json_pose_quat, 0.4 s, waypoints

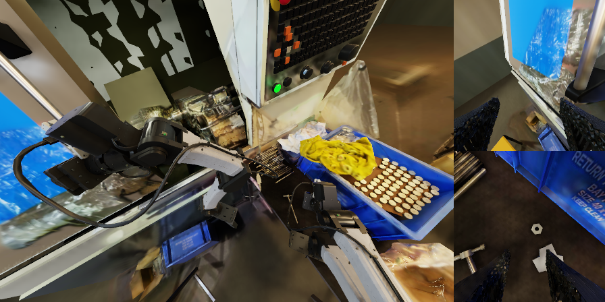R 190 -200 55, 53 -1 -85, 1 -100 2, 46. L -93 424 531, -38 91 -19, 88 29 -37, 76. Camera -81 -3 733, 50 36 -79, 36 -91 -18
{"right": {"position": [0.190, -0.200, 0.055], "rotation": [0.007, 0.961, 0.009, 0.275], "gripper": 0.046}, "left": {"position": [-0.093, 0.424, 0.531], "rotation": [0.589, -0.544, -0.545, -0.245], "gripper": 0.076}}

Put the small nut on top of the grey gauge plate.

{"right": {"position": [0.221, -0.215, 0.037], "rotation": [0.058, 0.923, -0.156, 0.348], "gripper": 0.037}, "left": {"position": [-0.094, 0.424, 0.531]}}
